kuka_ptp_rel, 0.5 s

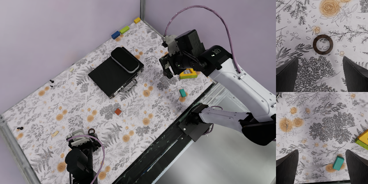R joints -5 69 65 -53 0 0, 275 -329 200, 56 -4 -83, -9 -100 -1, 71. L joints -20 76 23 19 -1 0, 312 196 52, 78 -26 -57, -33 -95 -1, 67. Camera 152 -10 765, 24 -20 -95, -66 -75 0

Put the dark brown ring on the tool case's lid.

R: PTP_REL {A1 0.05, A2 0.01, A3 -0.03, A4 0.08, A5 0.03, A6 0.05}
R: GRIP(69.9)
L: PTP_REL {A1 -0.57, A2 6.76, A3 1.92, A4 5.10, A5 -0.24, A6 -0.18}
L: GRIP(67.1)
